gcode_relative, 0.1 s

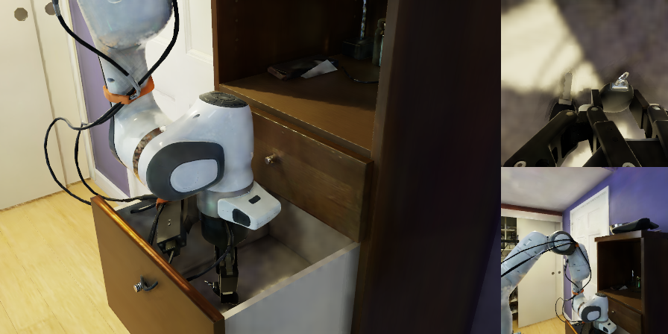R 491 -43 -85, 1 1 -100, 45 89 1, 32. Camera 124 -642 513, 51 73 -46, 82 -57 0

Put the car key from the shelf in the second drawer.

G91 G1 X0.0 Y0.4 Z-0.1 A0.0 B0.0 C0.0 S4.8
